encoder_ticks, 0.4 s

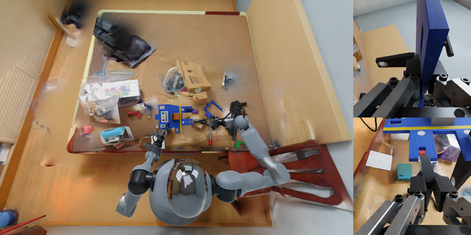R joints -31 22 -12 101 33 16 -59, 412 -114 378, 8 90 -43, 91 11 40, 12. L joints 96 -71 -20 -112 -85 -1 36, 384 113 364, 85 -41 33, -40 -8 91, 8. Camera 68 44 1454, 32 2 -95, 8 -100 1
1700,2303,1909,3200,2423,2233,1375,12,3146,1243,1815,771,1077,2036,2459,8

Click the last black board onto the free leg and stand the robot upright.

1707,2324,1903,3203,2414,2217,1376,0,3146,1243,1815,771,1077,2036,2459,0
